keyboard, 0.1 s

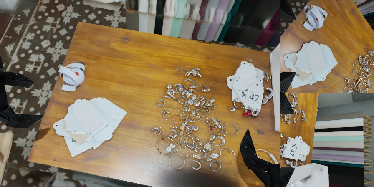R 319 631 192, -2 27 96, 100 0 2, 103. L -278 665 274, 57 79 23, 39 -1 -92, 103. Camera 786, 0 91 41, 100 0 0

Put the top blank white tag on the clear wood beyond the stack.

L> d7 f3 w2 e3 j1
